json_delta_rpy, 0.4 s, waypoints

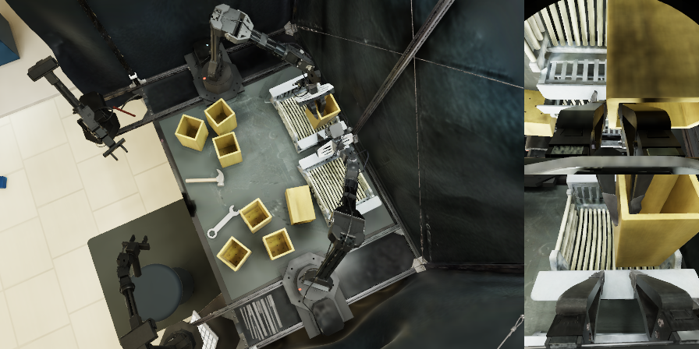R 287 39 100, -2 84 -54, 100 3 2, 30. L 292 97 142, 2 -59 -80, 100 4 -1, 7. Camera -143 -323 1426, 10 22 -97, 91 -41 0

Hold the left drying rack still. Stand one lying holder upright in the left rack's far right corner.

{"right": {"position": {"x": -7.0, "y": -1.0, "z": -11.0}, "rotation": {"roll": -1.2, "pitch": 0.9, "yaw": 0.8}}, "left": {"position": {"x": -0.8, "y": 4.0, "z": -19.3}, "rotation": {"roll": 0.8, "pitch": 0.3, "yaw": 0.1}, "grip": 0.00}}
